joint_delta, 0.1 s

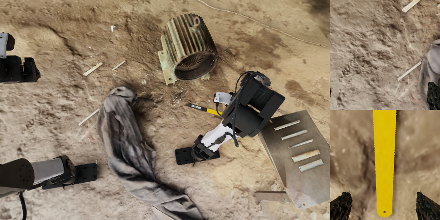R joints -48 92 55 -53 0 -113, 173 -461 50, -1 0 -100, 90 -44 -1, 65. L joints 12 77 99 -85 6 11, 272 307 320, 46 0 -89, -1 -100 -1, 94. Camera -103 -22 778, 40 -16 -90, -18 -98 10

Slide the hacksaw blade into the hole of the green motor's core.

R493520469551499494501
